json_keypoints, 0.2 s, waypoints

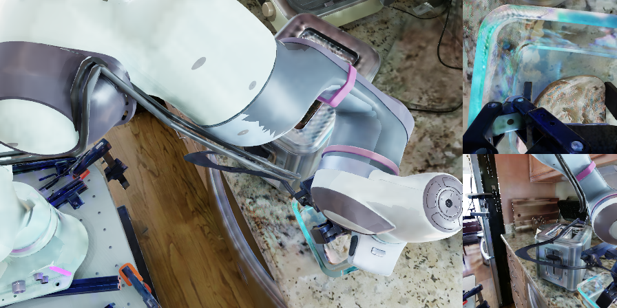R 506 -209 16, -5 29 -96, 100 5 -4, 74. Camera 222 -351 846, 18 38 -91, 90 -43 0
{"arm": {"points": [512.1, -243.5, 131.2, 458.5, -211.5, 18.4, 552.6, -206.8, 14.5]}}

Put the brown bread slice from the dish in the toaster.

{"arm": {"points": [512.5, -246.8, 127.9, 461.8, -217.6, 13.1, 555.8, -211.4, 11.8]}}
